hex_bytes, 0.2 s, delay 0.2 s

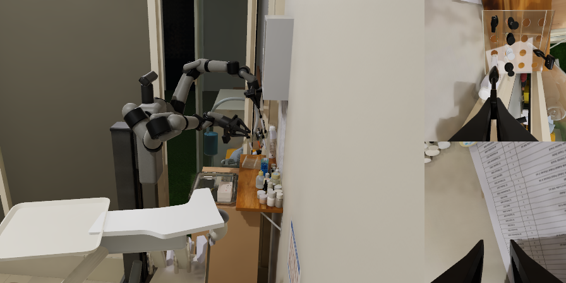R 160 552 1630, 87 32 -36, 46 -30 83, 26. L 238 489 1876, 27 96 -6, -93 28 26, 5. Camera 810, 0 34 94, 100 0 0

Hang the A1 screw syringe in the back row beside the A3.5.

8107CE81182C83F86CB528027FB823800800800FFF
